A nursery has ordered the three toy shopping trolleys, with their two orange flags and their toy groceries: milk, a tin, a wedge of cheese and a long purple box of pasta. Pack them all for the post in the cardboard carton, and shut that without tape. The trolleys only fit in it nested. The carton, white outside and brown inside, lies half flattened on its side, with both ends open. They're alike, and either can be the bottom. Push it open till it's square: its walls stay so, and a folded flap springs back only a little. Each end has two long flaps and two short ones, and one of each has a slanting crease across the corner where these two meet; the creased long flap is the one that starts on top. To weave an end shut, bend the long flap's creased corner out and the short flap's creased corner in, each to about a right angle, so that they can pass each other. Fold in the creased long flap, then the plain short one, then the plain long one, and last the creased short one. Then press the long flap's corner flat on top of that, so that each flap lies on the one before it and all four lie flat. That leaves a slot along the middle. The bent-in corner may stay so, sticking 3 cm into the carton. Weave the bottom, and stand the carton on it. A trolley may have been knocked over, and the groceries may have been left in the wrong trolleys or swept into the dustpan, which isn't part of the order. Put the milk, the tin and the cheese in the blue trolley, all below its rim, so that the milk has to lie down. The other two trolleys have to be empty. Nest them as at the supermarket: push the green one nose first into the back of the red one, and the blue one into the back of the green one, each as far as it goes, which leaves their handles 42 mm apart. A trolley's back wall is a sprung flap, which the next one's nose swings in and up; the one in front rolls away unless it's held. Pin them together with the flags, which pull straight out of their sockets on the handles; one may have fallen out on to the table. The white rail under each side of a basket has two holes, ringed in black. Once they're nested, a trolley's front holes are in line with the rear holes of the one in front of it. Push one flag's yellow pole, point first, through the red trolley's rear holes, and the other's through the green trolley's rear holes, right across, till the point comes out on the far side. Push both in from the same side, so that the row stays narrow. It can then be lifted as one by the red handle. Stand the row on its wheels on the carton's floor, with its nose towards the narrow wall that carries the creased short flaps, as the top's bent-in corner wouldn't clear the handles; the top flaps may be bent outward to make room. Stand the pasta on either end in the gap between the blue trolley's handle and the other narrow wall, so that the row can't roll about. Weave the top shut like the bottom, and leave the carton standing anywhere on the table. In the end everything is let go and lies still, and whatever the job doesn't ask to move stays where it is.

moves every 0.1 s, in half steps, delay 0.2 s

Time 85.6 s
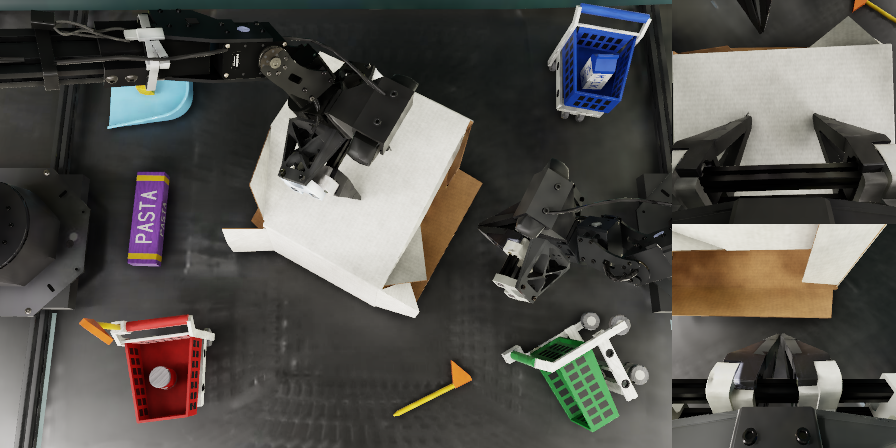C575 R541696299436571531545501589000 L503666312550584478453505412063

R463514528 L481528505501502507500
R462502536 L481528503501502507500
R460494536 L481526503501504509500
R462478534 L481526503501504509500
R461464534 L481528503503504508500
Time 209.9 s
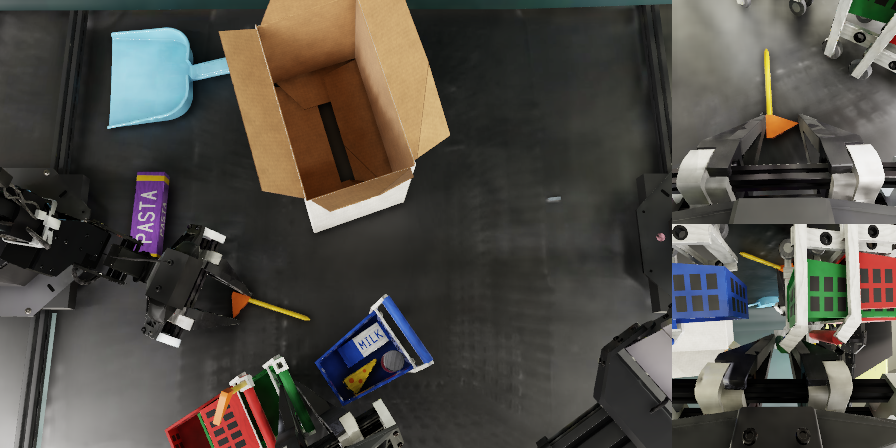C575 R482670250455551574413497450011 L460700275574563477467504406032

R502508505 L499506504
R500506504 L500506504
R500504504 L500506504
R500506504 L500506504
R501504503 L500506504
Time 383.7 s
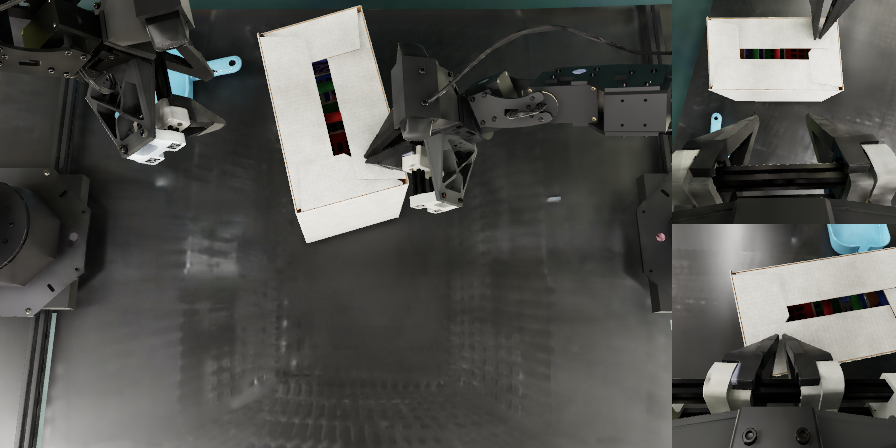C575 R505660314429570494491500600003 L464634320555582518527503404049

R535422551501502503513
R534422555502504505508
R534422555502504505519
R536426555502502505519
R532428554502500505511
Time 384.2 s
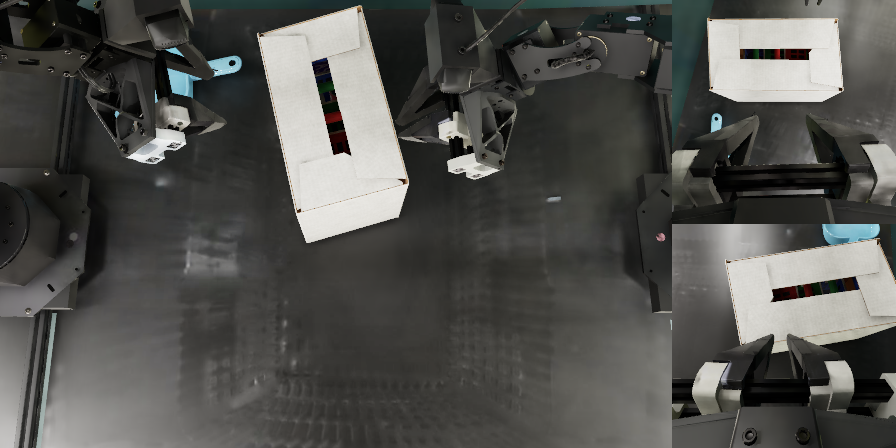C575 R513650322430571494492501600021 L464634320555582518527503404049

R520444541502502505500
R517450533502502505518
R515454528502500505518
R516452530504500506510
R515456528504502506500
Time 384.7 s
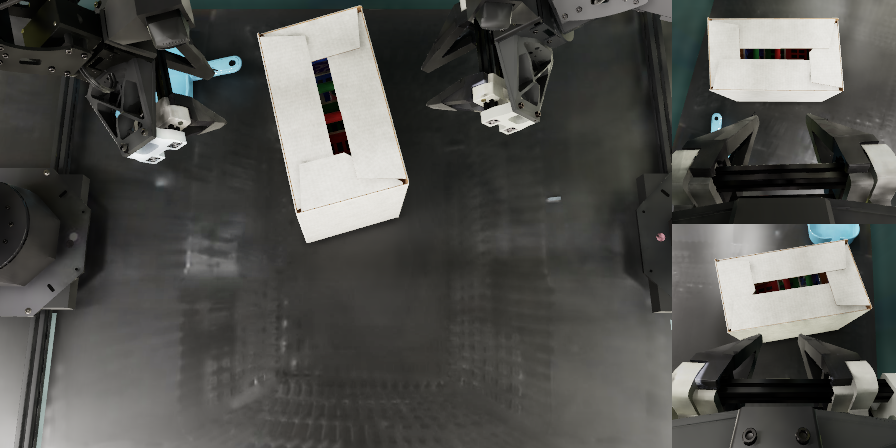C575 R519643330430571493492501600048 L464634321555582518527503404049

R510460523504502506500
R508464518502502505500
R508466518
R508466518502500505500
R508466518504500506500
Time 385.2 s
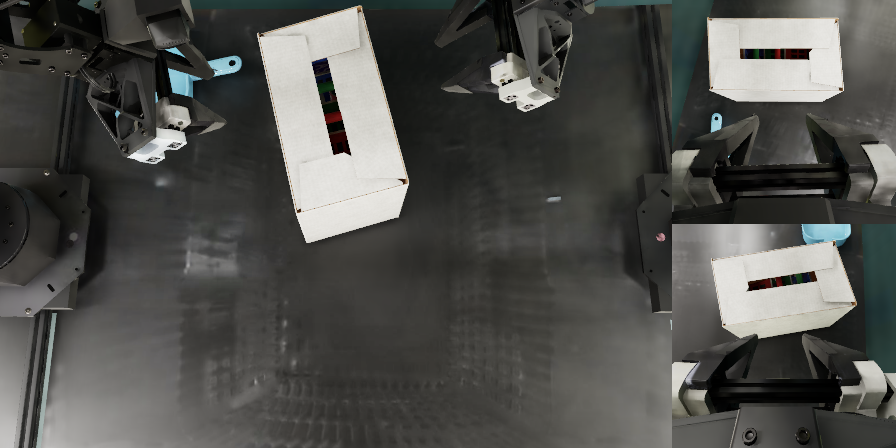C575 R522639333430571494492501600048 L464634321555582518527503404049

R506466517504502506500
R503470514502502505500
R500474511
R501478509502502505500
R499478508502502505500
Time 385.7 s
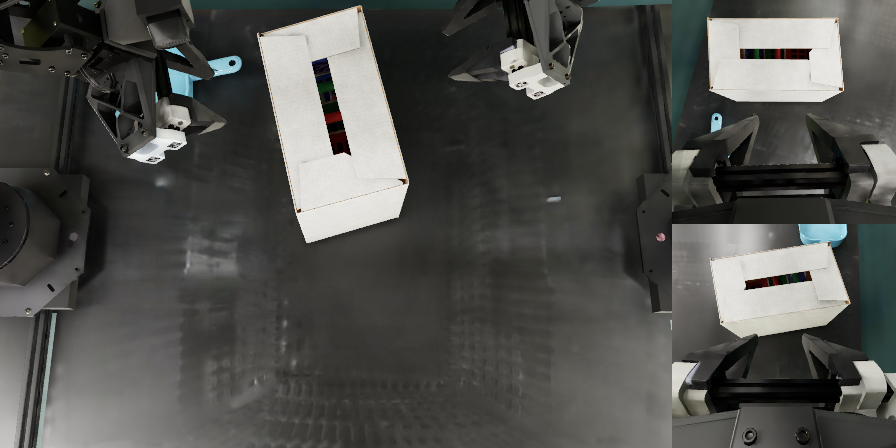C575 R523637335430571493492501600048 L464634321555582518527503404049

R499480508
R500480506504502506500
R500484506
R499488504
R499494504
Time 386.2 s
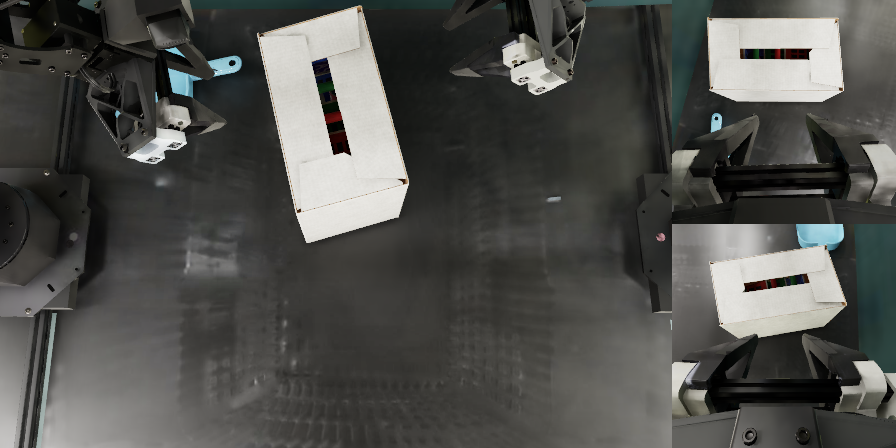C575 R523635335429570495492500600048 L464634321555582518527503404049

hold
hold
hold
hold
hold
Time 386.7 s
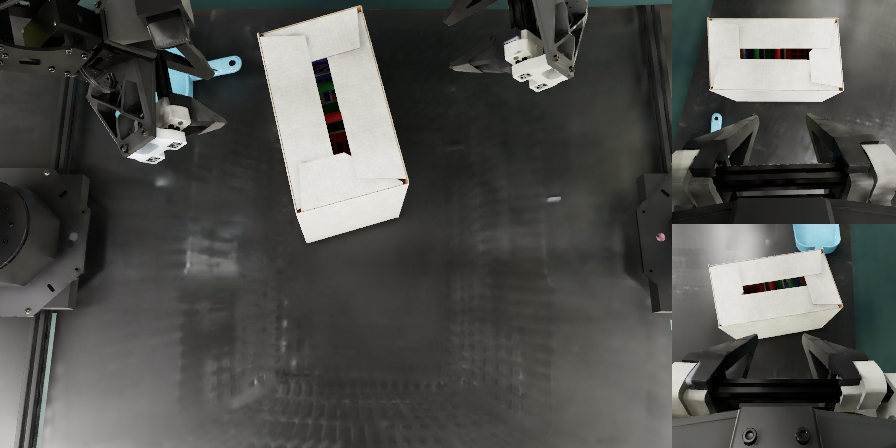C575 R523634336428569495493499600048 L464634321555582518527503404049

hold
hold
hold
hold
hold
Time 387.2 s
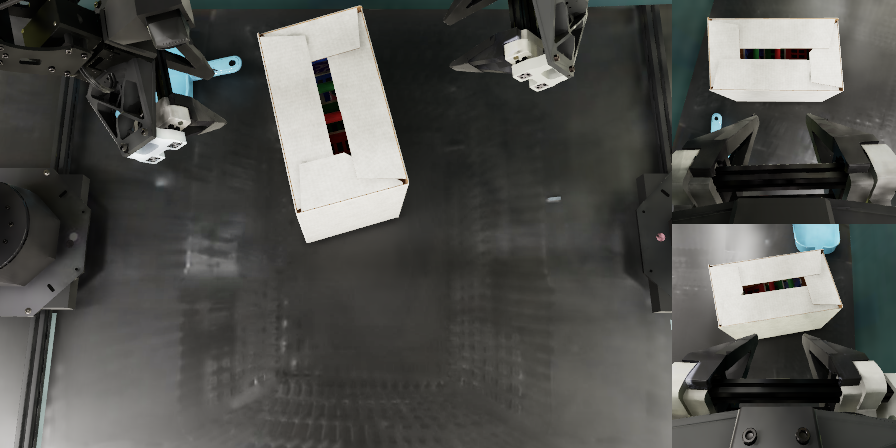C575 R523634336428569495493499600048 L464634321555582518527503404049

hold
hold
hold
hold
hold
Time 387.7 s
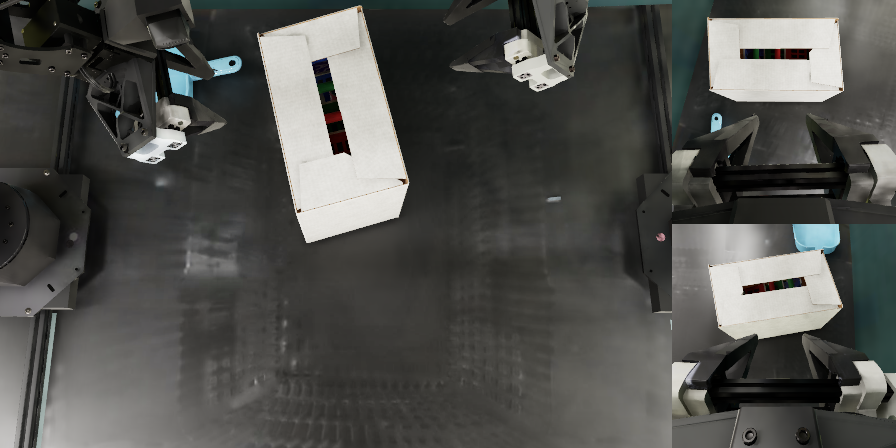C575 R523634336428569495493499600048 L464634321555582518527503404049

done
